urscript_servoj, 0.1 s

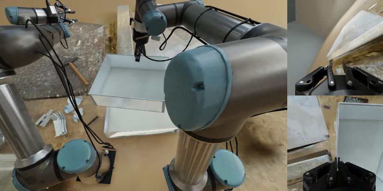R joints 108 -78 91 -105 -80 -67, 496 90 240, -3 18 -98, -100 7 4, 4. L joints 113 -53 77 -166 -143 -90, 769 503 324, 74 -55 -38, -58 -25 -78, 41. Camera -111 -8 766, 58 7 -81, 8 -100 -3
servoj([1.8787, -1.3563, 1.5877, -1.8297, -1.3927, -1.1759]) # right
rq_move(245) # right
servoj([1.9776, -0.9199, 1.3497, -2.8920, -2.4957, -1.5699]) # left
rq_move(135) # left

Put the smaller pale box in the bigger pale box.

servoj([1.8897, -1.4406, 1.7234, -1.8496, -1.3627, -1.3767]) # right
rq_move(254) # right
rq_move(134) # left
